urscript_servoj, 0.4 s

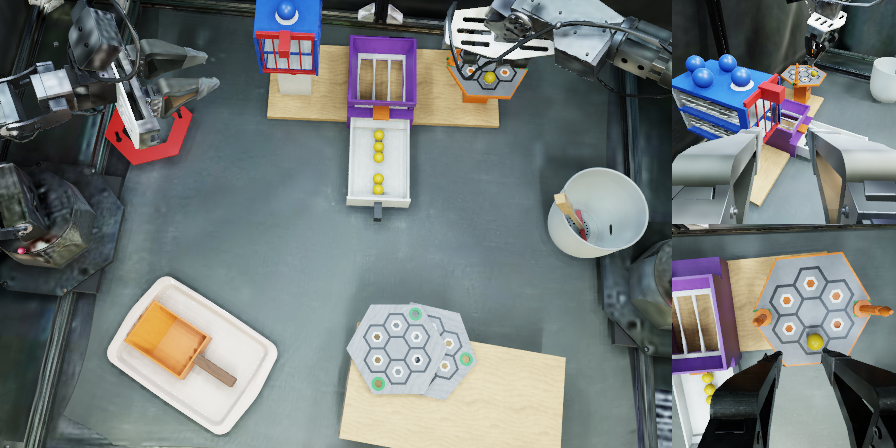R joints -34 6 8 -17 66 61, 275 -153 158, 32 0 -95, 0 -100 0, 28. L joints 30 -55 61 9 8 -9, 151 214 270, 49 -83 -27, -86 -51 0, 29. Camera -225 24 916, 29 2 -96, 10 -99 1
servoj([-0.5973, 0.0980, 0.1314, -0.2883, 1.1486, 1.0718]) # right
rq_move(146) # right
servoj([0.5190, -0.9570, 1.0721, 0.1502, 0.1414, -0.1526]) # left
rq_move(140) # left

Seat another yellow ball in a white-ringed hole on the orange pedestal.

servoj([-0.4786, 0.2551, -0.0227, -0.2405, 1.2121, 1.1482]) # right
rq_move(149) # right
rq_move(138) # left
